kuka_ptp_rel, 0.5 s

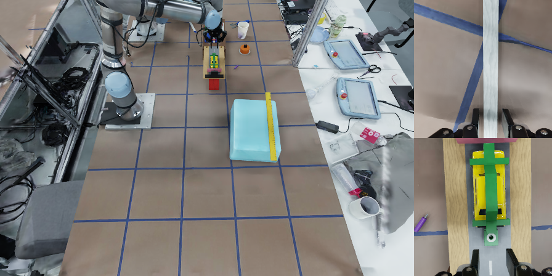R joints 116 -72 95 -113 -93 -244, 481 -8 157, -1 -4 -100, -100 2 0, 33. L joints -32 -90 -146 -34 89 129, 278 570 13, 0 0 -100, -94 -33 0, 28. Camera 434 -1117 997, 0 49 -87, 100 -1 -1

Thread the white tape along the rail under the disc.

R: PTP_REL {A1 -2.16, A2 -3.13, A3 1.41, A4 1.60, A5 -0.01, A6 -2.16}
R: GRIP(32.3)
L: PTP_REL {A1 0.10, A2 2.95, A3 1.12, A4 -4.13, A5 0.00, A6 0.11}
L: GRIP(0.3)
